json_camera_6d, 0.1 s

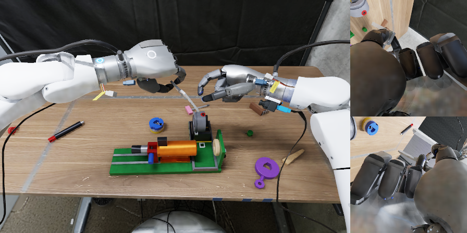R 73 -56 525, -83 55 4, 31 53 -79, 19, tips -54 -150 226, -52 -176 224, -27 -140 130, -8 -146 122, 9 -152 116. L -1 -87 555, 27 16 95, 71 -70 -8, 4, tips -53 164 213, -54 176 213, -28 152 127, -8 158 118, 9 162 111. Camera 642, -2 -67 -74
{"right": {"position": [0.073, -0.056, 0.525], "rotation": [0.457, 0.640, 0.618, 0.313, 0.534, -0.785], "gripper": 0.019, "thumb": [-0.054, -0.150, 0.226], "index": [-0.052, -0.176, 0.224], "middle": [-0.027, -0.140, 0.130], "ring": [-0.008, -0.146, 0.122], "little": [0.009, -0.152, 0.116]}, "left": {"position": [-0.001, -0.087, 0.555], "rotation": [-0.648, -0.699, 0.303, 0.714, -0.696, -0.080], "gripper": 0.004, "thumb": [-0.053, 0.164, 0.213], "index": [-0.054, 0.176, 0.213], "middle": [-0.028, 0.152, 0.127], "ring": [-0.008, 0.158, 0.118], "little": [0.009, 0.162, 0.111]}}

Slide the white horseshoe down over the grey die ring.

{"right": {"position": [0.081, -0.061, 0.525], "rotation": [0.460, 0.637, 0.618, 0.310, 0.537, -0.785], "gripper": 0.021, "thumb": [-0.054, -0.150, 0.226], "index": [-0.052, -0.176, 0.224], "middle": [-0.027, -0.140, 0.130], "ring": [-0.008, -0.146, 0.122], "little": [0.009, -0.152, 0.116]}, "left": {"position": [-0.001, -0.088, 0.554], "rotation": [-0.647, -0.700, 0.302, 0.714, -0.695, -0.080], "gripper": 0.000, "thumb": [-0.053, 0.164, 0.213], "index": [-0.054, 0.176, 0.213], "middle": [-0.028, 0.152, 0.127], "ring": [-0.009, 0.158, 0.118], "little": [0.009, 0.162, 0.111]}}
